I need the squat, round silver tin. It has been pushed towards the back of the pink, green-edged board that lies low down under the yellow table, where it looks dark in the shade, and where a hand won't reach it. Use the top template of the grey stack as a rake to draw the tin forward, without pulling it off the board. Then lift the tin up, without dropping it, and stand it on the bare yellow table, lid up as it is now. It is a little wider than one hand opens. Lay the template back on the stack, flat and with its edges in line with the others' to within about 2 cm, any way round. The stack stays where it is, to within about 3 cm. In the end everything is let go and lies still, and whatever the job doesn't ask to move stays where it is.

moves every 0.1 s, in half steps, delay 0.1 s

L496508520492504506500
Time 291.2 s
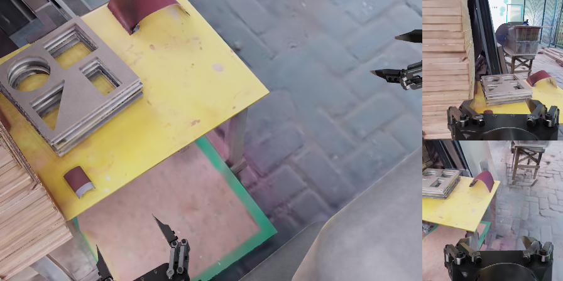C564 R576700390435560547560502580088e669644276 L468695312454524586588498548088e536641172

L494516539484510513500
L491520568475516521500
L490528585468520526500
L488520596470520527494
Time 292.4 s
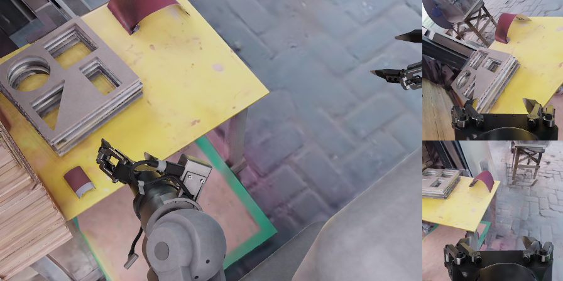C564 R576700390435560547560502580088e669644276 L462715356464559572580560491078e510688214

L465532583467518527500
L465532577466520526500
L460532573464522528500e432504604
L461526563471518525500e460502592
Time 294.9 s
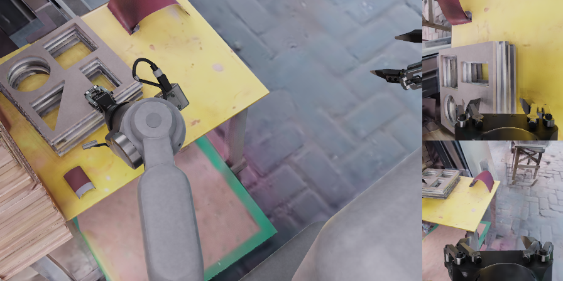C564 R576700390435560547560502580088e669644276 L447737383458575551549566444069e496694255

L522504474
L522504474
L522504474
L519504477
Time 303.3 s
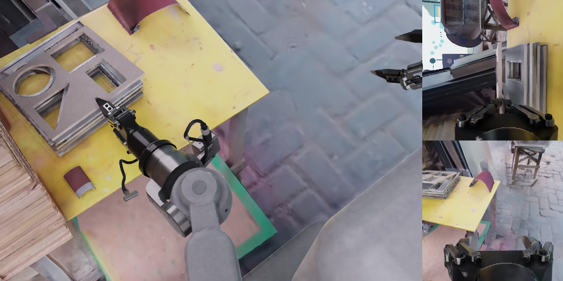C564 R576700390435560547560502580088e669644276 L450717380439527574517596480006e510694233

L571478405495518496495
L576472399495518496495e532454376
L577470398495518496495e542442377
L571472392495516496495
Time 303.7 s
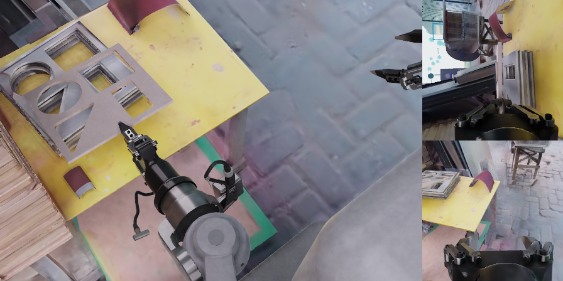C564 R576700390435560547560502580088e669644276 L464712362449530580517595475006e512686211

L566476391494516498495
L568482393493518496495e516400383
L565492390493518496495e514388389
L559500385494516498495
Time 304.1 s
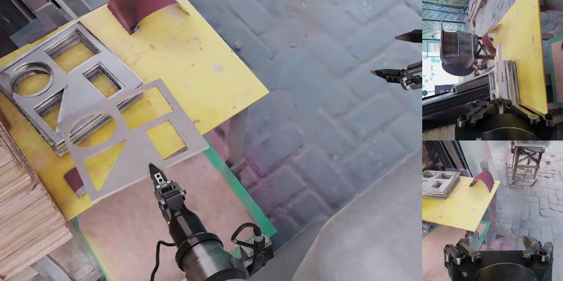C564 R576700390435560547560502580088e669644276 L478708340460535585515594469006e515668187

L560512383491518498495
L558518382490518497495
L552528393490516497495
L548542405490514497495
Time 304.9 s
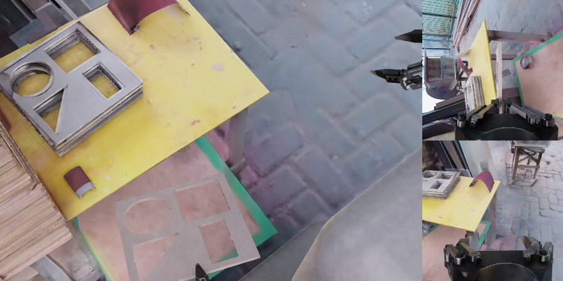C564 R576700390435560547560502580088e669644276 L496725305477545587512590457006e510637168

L492610532494500501495
L488600552496500499495
L479584579498500499495
L475578593497502500495
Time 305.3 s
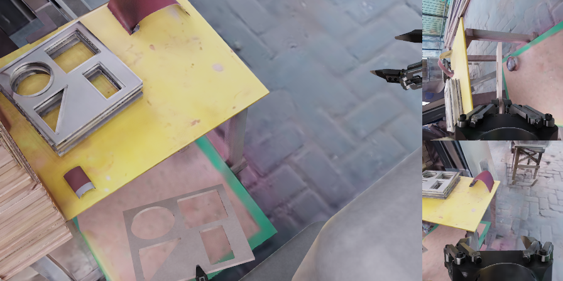C564 R576700390435560547560502580088e669644276 L494746312478548585514588454006e513655176

L471572604497502500495
L470570605
L472572606497500500495
L471574604
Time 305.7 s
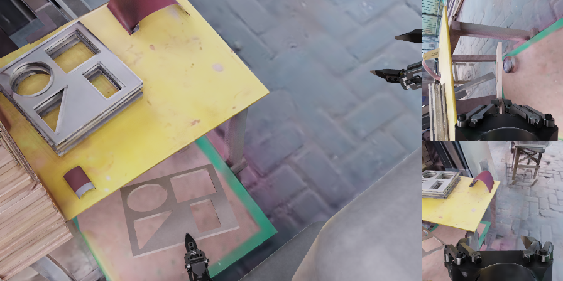C564 R576700390435560547560502580088e669644276 L488764334478551583514586451006e513676196

L473572605497502500495
L471574604
L469568607496500499495
L469562609
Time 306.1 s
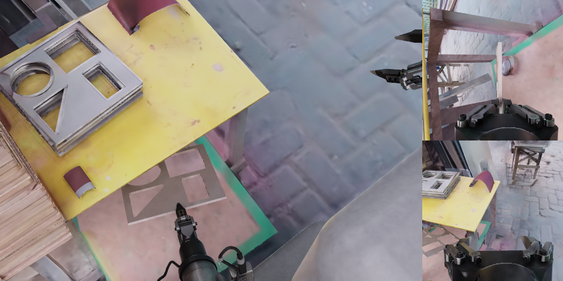C564 R576700390435560547560502580088e669644276 L483777352479553582514585449006e511688215

L470550615496498499495e461534623
L470544615494498501495e455524626
L474530610494500501495
L475524599496498499495
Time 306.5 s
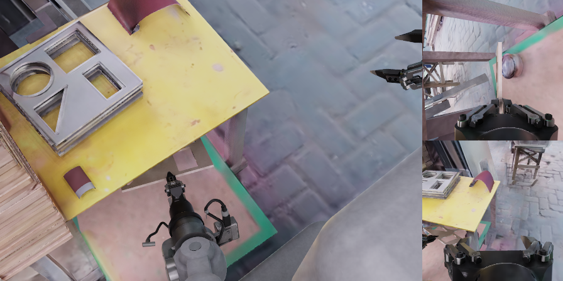C564 R576700390435560547560502580088e669644276 L477787375478555580516583447006e506695239

L480518574
L485514555497498500495e471494570
L491510526e474494538
L498500512
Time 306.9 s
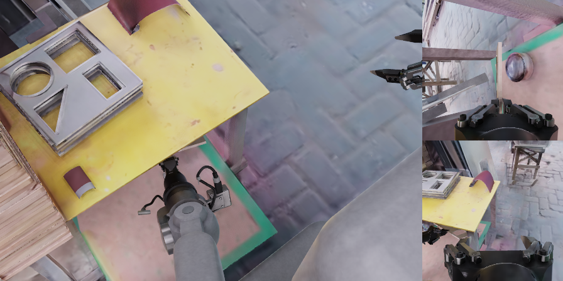C564 R576700390435560547560502580088e669644276 L474791389477557578518582445006e503695255

hold
hold
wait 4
L495514522498500499495
L491528542496500499495
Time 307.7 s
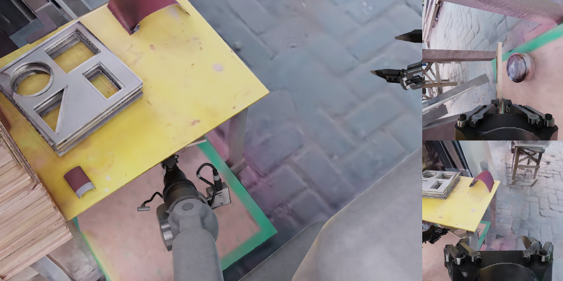C564 R576700390435560547560502580088e669644276 L473791390477558578517582445006e501695258

L495542537
L496552520e484478588
L501552483e483486543
L507536464495504503495
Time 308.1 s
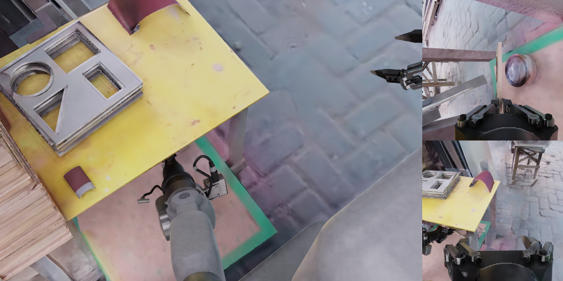C564 R576700390435560547560502580088e669644276 L472800395477559578518581444006e499692271

L514514457496502499495
L514504452494502498495
L519492436494502498495
L527488421493504496495
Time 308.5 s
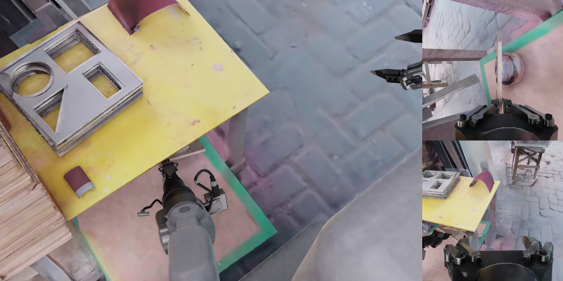C564 R576700390435560547560502580088e669644276 L473801387478561576518579441006e497693264

L531488412491504495495e466496397
L529484415493504496495e464490405
L533484419493506496495
L534488414491504495495
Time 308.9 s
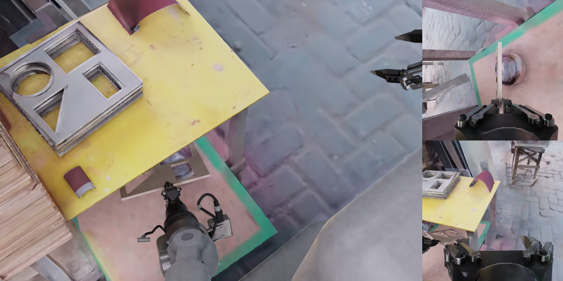C564 R576700390435560547560502580088e669644276 L477799369480566572518575436006e491692244

L530488413490504497495
L529488412490504497495
L529486412491504495495
L530486411491504495495
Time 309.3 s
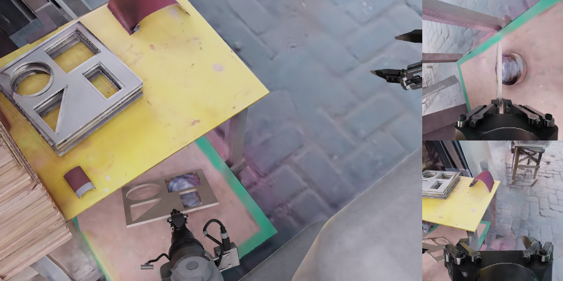C564 R576700390435560547560502580088e669644276 L481797352484572568517570430006e487688228

L525490419491502498495
L525490429493502496495
L522492445493502496495
L516496456494502498495
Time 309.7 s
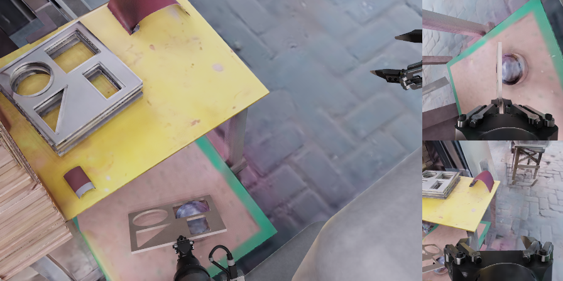C564 R576700390435560547560502580088e669644276 L485795336486576564517565426006e485683216

L509476486501500498495
L502458507
L503438505507500501495
L504424493513500503495
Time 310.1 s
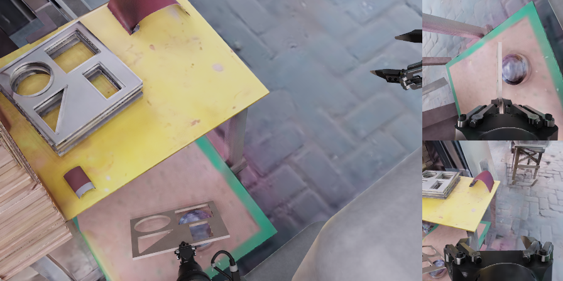C564 R576700390435560547560502580088e669644276 L486789334486576564517565426006e483680212

L507456485509500502495
L508486494
hold
hold
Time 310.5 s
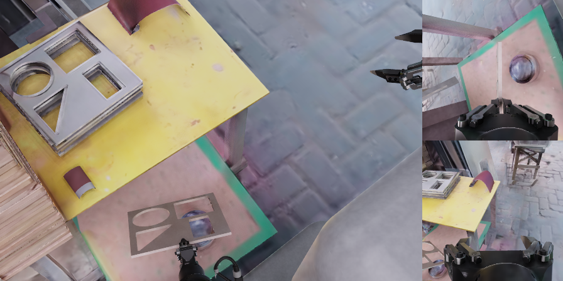C564 R576700390435560547560502580088e669644276 L487781333486572568516569430006e482676206

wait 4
L506476484504500501495
L512452466510498503495
L523426441516498503495
L531406427520498504495
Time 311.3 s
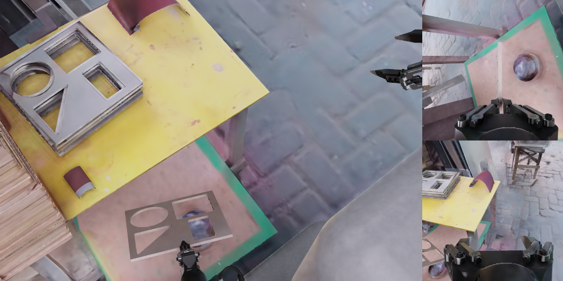C564 R576700390435560547560502580088e669644276 L488774328483568572516574434006e482672201

L533398419520498504495e517422410
L536398418520498504495e525418417
L528396425519496502495
L526396431516498503495
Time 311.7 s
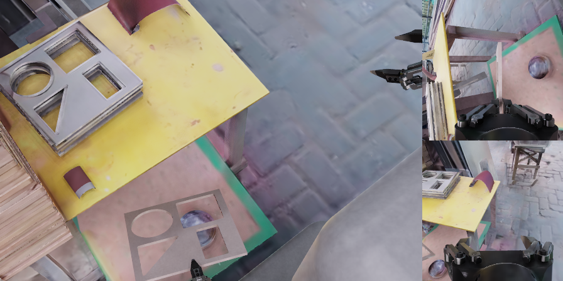C564 R576700390435560547560502580088e669644276 L493752313479555581514584447006e484657185

L518386453516500503495
L513384469512500502495e502416457
L500380497510498500495e509426464
L493384512507496501495
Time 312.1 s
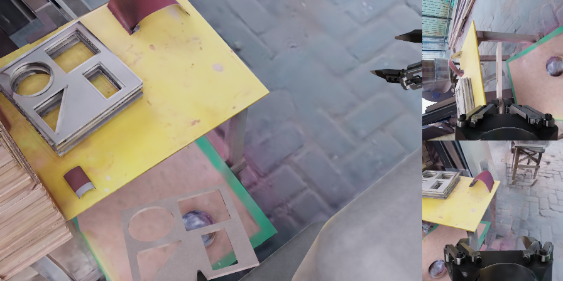C564 R576700390435560547560502580088e669644276 L496729305477545586512589456006e482641176

L477404543506494502495
L471426567507492501495e536520491
L454448597510486503495e577576498
L441468612510482503495
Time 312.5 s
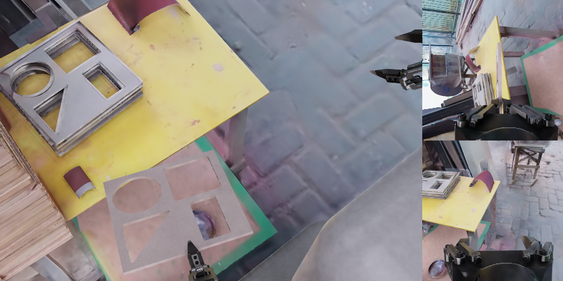C564 R576700390435560547560502580088e669644276 L491712314473542586513591460006e486639175

L438474622512482502495
L438478622510482503495e582640570
L436488621510482503495e592636586
L426498615510480503495
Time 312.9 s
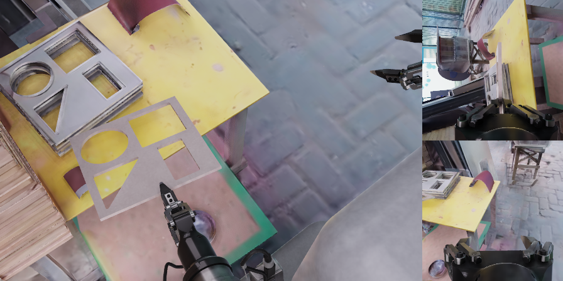C564 R576700390435560547560502580088e669644276 L479708338461537584516593467006e500664185

L423508612509482505495
L425514612509482505495e552594629
L425520612506482505495e554582633
L421524608506482502495
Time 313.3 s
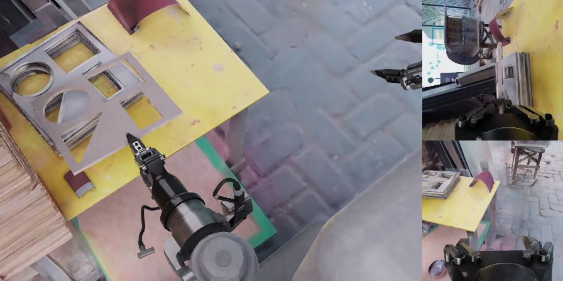C564 R576700390435560547560502580088e669644276 L462711363447530580517596476006e511686211

L428518596506484505495
L438514584505486504495
L459514562503492503495
L470506543503494503495
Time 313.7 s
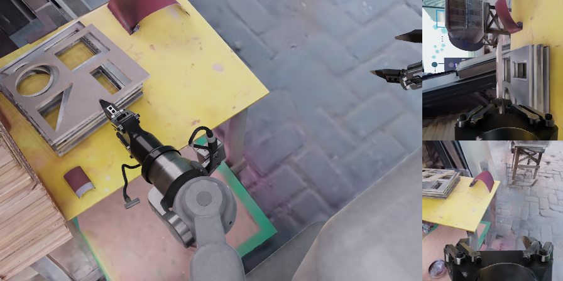C564 R576700390435560547560502580088e669644276 L451714378440526576517597480006e513694231

L485506521
L497500510
hold
hold
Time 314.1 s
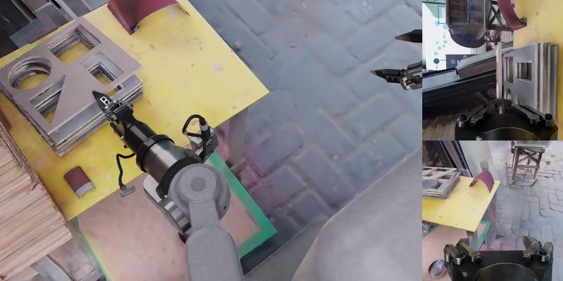C564 R576700390435560547560502580088e669644276 L448715382438525574516597481006e512695236

hold
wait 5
L501522498
L503544497
L506562492497500497495
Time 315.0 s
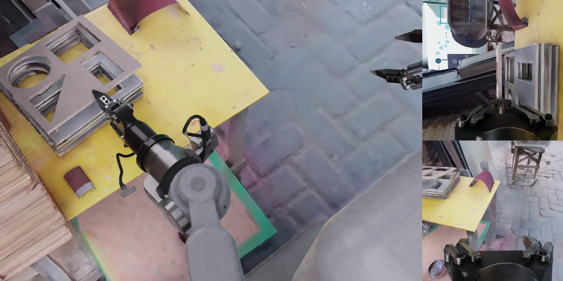C564 R576700390435560547560502580088e669644276 L448716382438524575516597482006e513695237

L509564486495500496495
L507558488494500495495
L506562489492500494495e490500500
L505554491491500492525e484498497
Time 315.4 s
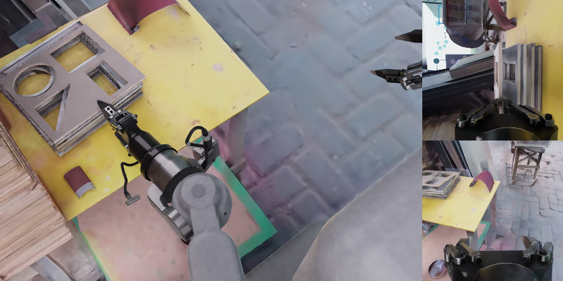C564 R576700390435560547560502580088e669644276 L449724382438525574517597482007e514695237

L504538493488500493523
L506512492489500491518
L509496489488502490505
L524496471480502483500
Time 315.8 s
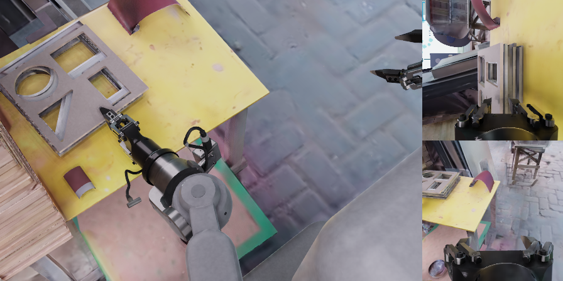C564 R576700390435560547560502580088e669644276 L450731380440536572524593474029e512695236

L537496455474500478500
L534502468475500477500
L520512483478502479500
L495508506482502485500e489506538
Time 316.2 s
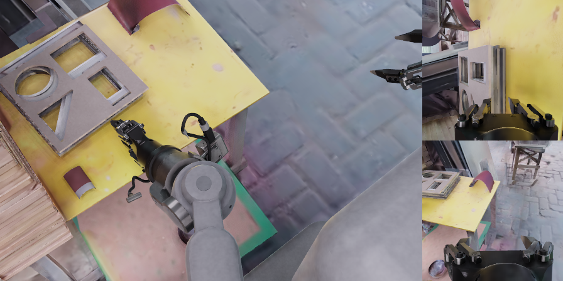C564 R576700390435560547560502580088e669644276 L456734373448557563538582457030e508695235

L478500523486500489500e488506555
L470496530489498491500
L471500528492500494500
L478500523
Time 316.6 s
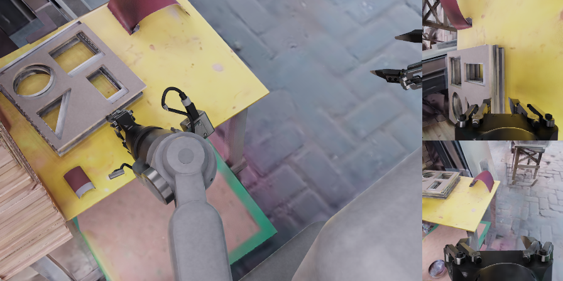C564 R576700390435560547560502580088e669644276 L453734377453567557544574449030e505695244

L484504516
L493506505
L500504497
L511498486
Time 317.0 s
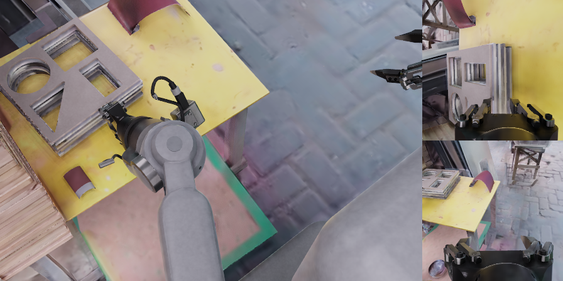C564 R576700390435560547560502580088e669644276 L450734380453568557545573449030e503695247

L520494475
L515500479
L507504488
L502504494
